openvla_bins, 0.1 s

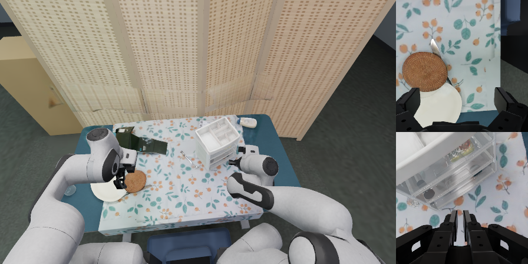R 196 165 1060, -23 11 97, 97 13 22, 9. L -330 210 915, 1 62 78, 3 78 -62, 85. Camera 1140, -1 -62 -78

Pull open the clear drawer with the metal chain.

129 127 137 136 122 111 25 128 128 128 128 128 128 255
